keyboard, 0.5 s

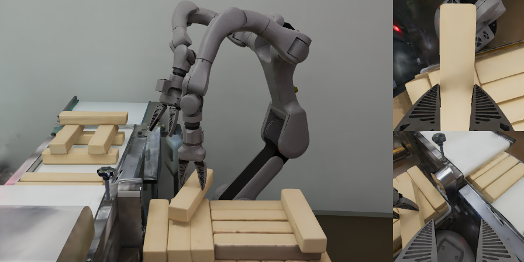R -149 620 1697, -30 87 -38, -78 0 62, 98. L -16 775 1511, 0 100 0, 96 0 -28, 75. Camera 876, 0 34 94, 100 0 0

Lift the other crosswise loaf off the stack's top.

R> f1 w1 L> a6 f22 w4 x5
